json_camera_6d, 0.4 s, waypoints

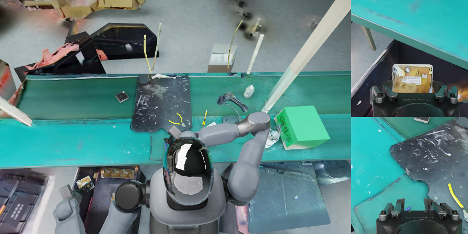R -58 126 1203, -41 3 91, 62 -73 30, 40. L -561 417 1156, -18 -5 98, 90 -41 14, 80. Camera 1230, -2 -49 -87
{"right": {"position": [-0.058, 0.126, 1.203], "rotation": [-0.669, -0.688, -0.282, 0.618, -0.725, 0.303], "gripper": 0.040}, "left": {"position": [-0.561, 0.417, 1.156], "rotation": [-0.398, -0.910, -0.120, 0.899, -0.412, 0.145], "gripper": 0.080}}

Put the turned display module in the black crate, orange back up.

{"right": {"position": [-0.058, 0.143, 1.216], "rotation": [-0.398, -0.914, -0.074, 0.887, -0.404, 0.222], "gripper": 0.040}, "left": {"position": [-0.514, 0.517, 1.216], "rotation": [-0.733, -0.680, -0.026, 0.652, -0.713, 0.259], "gripper": 0.065}}
